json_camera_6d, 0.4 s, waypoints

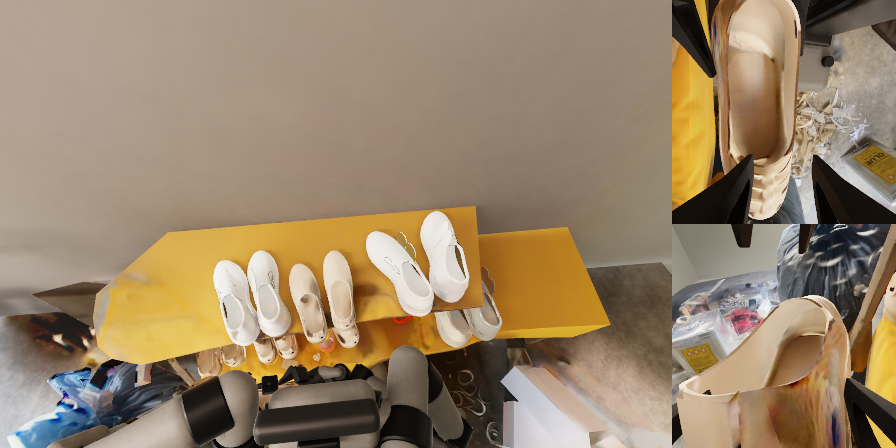R -161 525 1073, -89 46 -6, -40 -68 62, 76. L -232 507 997, 27 63 73, 18 71 -68, 37. Camera 1313, -2 -47 -88
{"right": {"position": [-0.161, 0.525, 1.073], "rotation": [-0.243, -0.571, -0.784, -0.396, -0.679, 0.618], "gripper": 0.076}, "left": {"position": [-0.232, 0.507, 0.997], "rotation": [0.947, -0.312, -0.080, 0.176, 0.710, -0.682], "gripper": 0.037}}

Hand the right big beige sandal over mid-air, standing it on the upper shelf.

{"right": {"position": [-0.161, 0.525, 1.072], "rotation": [-0.244, -0.572, -0.784, -0.395, -0.679, 0.618], "gripper": 0.036}, "left": {"position": [-0.215, 0.568, 1.051], "rotation": [0.923, -0.376, -0.080, 0.211, 0.670, -0.711], "gripper": 0.038}}
